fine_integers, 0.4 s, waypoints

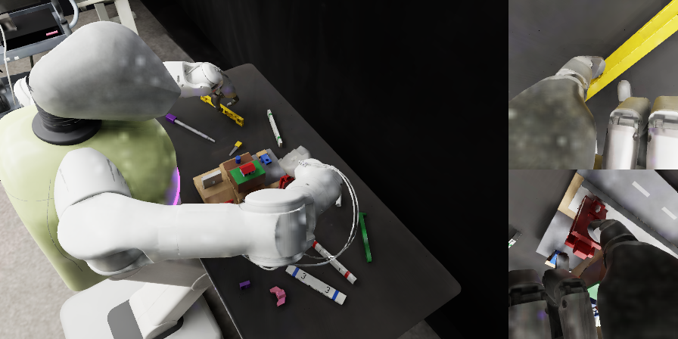R 499 -86 119, 27 24 -93, -18 -94 -29, 37, tips -44 -69 201, -40 -114 200, -20 -74 103, 1 -77 96, 20 -84 87. L 498 368 36, -8 25 -97, 95 31 0, 26, tips -45 76 199, -43 111 199, -20 74 102, 0 76 96, 18 82 86. Camera 68 -598 1023, 30 52 -80, 86 -50 0
49893,-8591,11915,-28301,3169,-3630,3666,-4396,-6925,20135,-3993,-11381,19970,-1974,-7427,10293,89,-7709,9629,2016,-8400,8662,49781,36840,3551,-17209,-23578,-2260,2589,-4468,7564,19851,-4276,11051,19886,-1962,7378,10168,18,7577,9629,1763,8187,8622

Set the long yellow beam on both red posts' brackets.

49911,-8555,11923,-28284,3174,-3615,3948,-4379,-6970,20122,-3973,-11325,19954,-1975,-7429,10291,89,-7709,9629,2016,-8400,8661,49726,36929,2312,-17140,-23683,-2276,1761,-4284,7932,19678,-4112,10604,19697,-1961,7375,10171,18,7578,9629,1761,8190,8620
